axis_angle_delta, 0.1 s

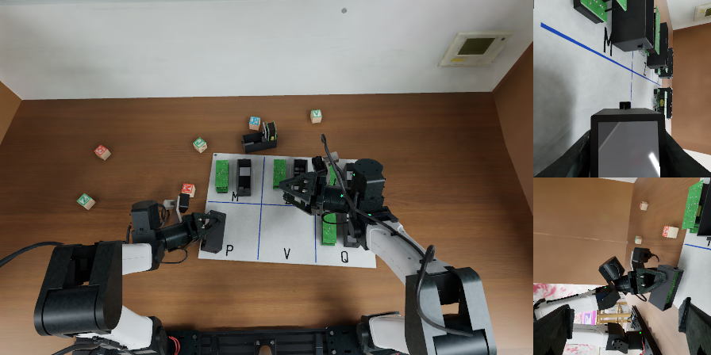R 311 -60 198, 24 96 -15, 9 -17 -98, 79. L 292 125 53, 41 -81 -43, 2 -46 89, 41. Camera -6 -3 899, 45 -2 -89, -3 -100 0

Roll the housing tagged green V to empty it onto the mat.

right position: 0.2 -0.4 -0.9; rotation: -0.01 0.94 -0.34 2.9; gripper: 8.0
left position: 0.7 -1.5 0.9; rotation: 0.95 -0.30 0.00 21.0; gripper: 2.6
